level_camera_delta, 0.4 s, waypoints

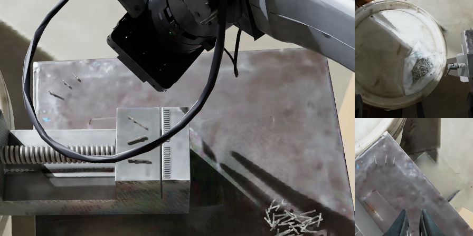R -30 630 405, -36 89 27, 59 0 81, 13. L -348 397 276, 2 87 49, 100 -1 -3, 98. Camera 707, 1 88 47, 100 -1 0

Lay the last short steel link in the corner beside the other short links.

R577472475500480499501 L500500500500500500500
